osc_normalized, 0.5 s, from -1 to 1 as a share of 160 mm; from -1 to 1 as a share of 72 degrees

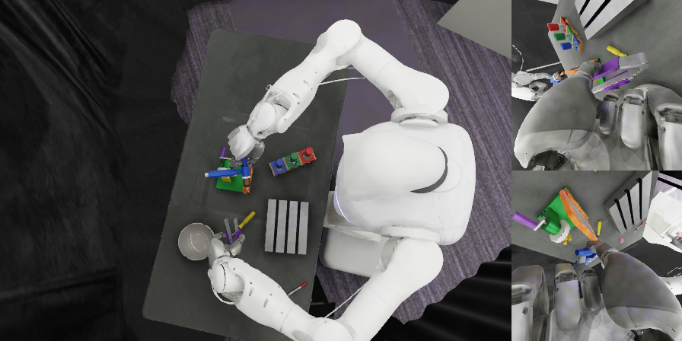R 469 -23 207, -5 21 -98, -97 -23 0, 13, tips -47 -78 195, -46 -99 193, -28 -72 101, -7 -73 95, 13 -82 86. L 469 222 146, -39 -44 -80, 87 11 -49, 42, tips -51 65 197, -50 119 197, -26 75 101, -7 77 96, 12 80 85. Camera 393 244 1402, 3 -20 -98, -99 -14 0

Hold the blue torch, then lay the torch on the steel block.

[-0.016, 0.370, 0.002, -0.034, -0.003, 0.058, 1.00, 0.000, 0.000, 0.000, 0.000, 0.000, 0.000, 0.000, 0.000, 0.000, 0.000, 0.000, 0.000, 0.000, 0.000, 0.000, 0.001, 0.000, 0.002, 0.000, 0.000, 0.000, 0.14, 0.000, 0.000, 0.000, 0.000, 0.000, 0.000, 0.000, 0.000, 0.000, 0.000, 0.000, 0.000, 0.000, 0.000, 0.000]
